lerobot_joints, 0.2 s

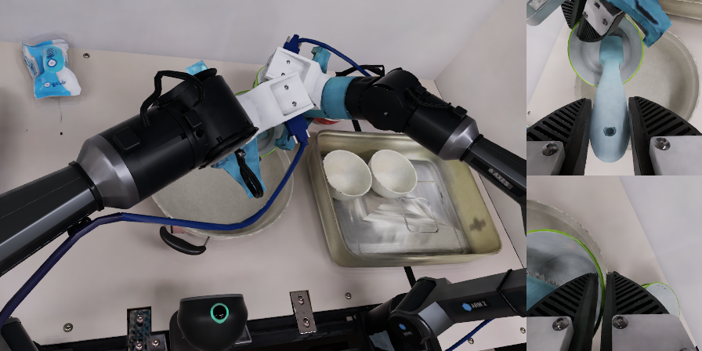R joints 32 81 -65 -2 33 -38, 353 -61 214, 59 38 -71, 80 -41 45, 6. L joints -59 75 -74 17 59 8, 237 22 265, 52 -37 -77, -83 -42 -36, 30. Camera -107 193 734, 48 -35 -80, -18 -94 30
{"right_j1.pos": 32.0, "right_j2.pos": 81.4, "right_j3.pos": -64.9, "right_j4.pos": -1.7, "right_j5.pos": 33.3, "right_j6.pos": -37.6, "right_grip.pos": 7, "left_j1.pos": -59.3, "left_j2.pos": 75.0, "left_j3.pos": -74.2, "left_j4.pos": 17.0, "left_j5.pos": 58.7, "left_j6.pos": 7.9, "left_grip.pos": 32}

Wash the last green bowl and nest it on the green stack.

{"right_j1.pos": 32.0, "right_j2.pos": 81.4, "right_j3.pos": -64.9, "right_j4.pos": -1.7, "right_j5.pos": 33.3, "right_j6.pos": -37.6, "right_grip.pos": 0, "left_j1.pos": -59.3, "left_j2.pos": 75.2, "left_j3.pos": -74.3, "left_j4.pos": 16.4, "left_j5.pos": 57.2, "left_j6.pos": 8.0, "left_grip.pos": 0}
